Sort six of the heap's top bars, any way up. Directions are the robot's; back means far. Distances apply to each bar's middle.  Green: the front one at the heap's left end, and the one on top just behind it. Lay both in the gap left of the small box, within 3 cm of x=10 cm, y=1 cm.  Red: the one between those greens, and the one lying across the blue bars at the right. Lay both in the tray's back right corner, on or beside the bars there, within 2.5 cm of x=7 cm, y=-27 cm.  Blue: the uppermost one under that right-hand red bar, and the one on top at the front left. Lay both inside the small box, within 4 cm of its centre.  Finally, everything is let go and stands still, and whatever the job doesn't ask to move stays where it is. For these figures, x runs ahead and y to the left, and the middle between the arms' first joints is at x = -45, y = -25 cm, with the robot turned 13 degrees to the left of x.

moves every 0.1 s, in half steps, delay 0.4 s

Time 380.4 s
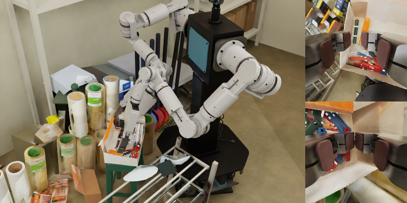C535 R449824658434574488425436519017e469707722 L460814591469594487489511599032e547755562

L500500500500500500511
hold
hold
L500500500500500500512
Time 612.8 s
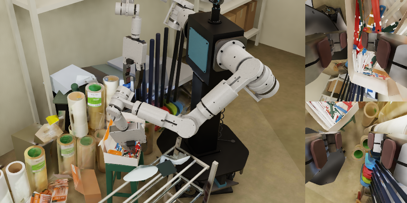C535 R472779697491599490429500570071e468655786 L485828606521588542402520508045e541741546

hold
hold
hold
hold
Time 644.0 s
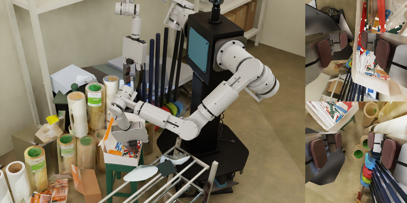C535 R472779697491599490429500570071e468655786 L488826604522589541402521508044e543742543

hold
hold
hold
hold
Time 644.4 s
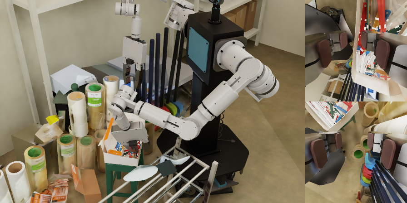C535 R472779697491599490429500570070e468655786 L488826604522589541402521508044e543742543

hold
hold
hold
hold
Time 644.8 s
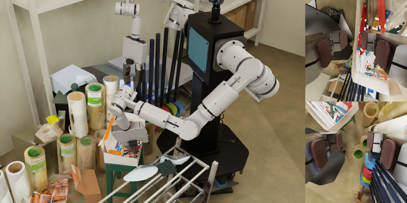C535 R472779697491599490429500570070e468655786 L488826604522589541402521508044e543742543

hold
hold
hold
hold
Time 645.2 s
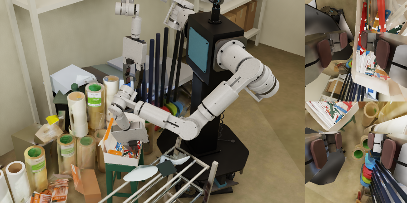C535 R472779697491599490429500570071e468655786 L488826604522589541402521508044e543742543

hold
hold
hold
hold
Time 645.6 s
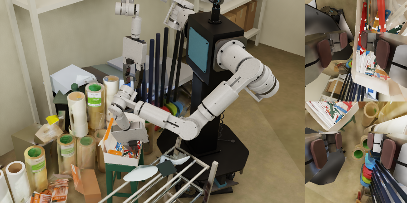C535 R472779697491599490429500570070e468655786 L488826604522589541402521508044e543742543

hold
hold
hold
hold
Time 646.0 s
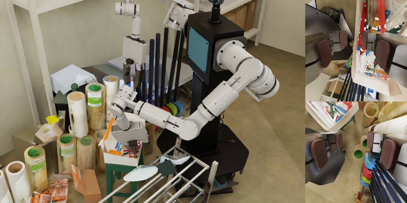C535 R472779697491599490429500570070e468655786 L488826604522589541402521508044e543742543

hold
hold
hold
hold
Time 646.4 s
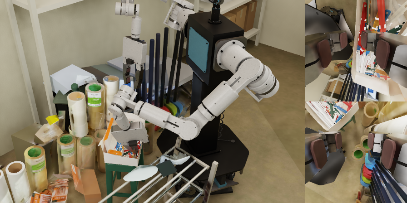C535 R472779697491599490429500570071e468655786 L488826604522589541402521508044e543742543

hold
hold
hold
hold
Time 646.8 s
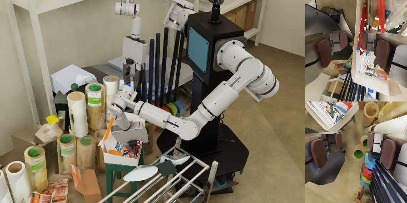C535 R472779697491599490429500570070e468655786 L488826604522589541402521508044e543742543

hold
hold
hold
hold
